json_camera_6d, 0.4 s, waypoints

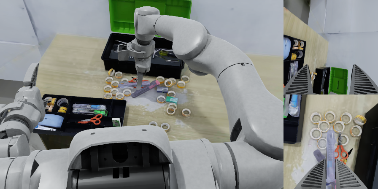R -13 -53 1178, -8 61 79, -2 -79 61, 25. L -325 -35 857, -10 -47 88, -5 -88 -48, 119. Camera 903, 0 -65 -76
{"right": {"position": [-0.013, -0.053, 1.178], "rotation": [-0.997, -0.036, -0.074, -0.017, -0.790, 0.613], "gripper": 0.025}, "left": {"position": [-0.325, -0.035, 0.857], "rotation": [-0.993, 0.093, -0.067, -0.050, -0.877, -0.477], "gripper": 0.119}}

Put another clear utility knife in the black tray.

{"right": {"position": [-0.016, -0.079, 1.137], "rotation": [-0.996, -0.038, -0.075, -0.015, -0.792, 0.610], "gripper": 0.021}, "left": {"position": [-0.325, -0.035, 0.857], "rotation": [-0.993, 0.093, -0.067, -0.050, -0.877, -0.477], "gripper": 0.119}}
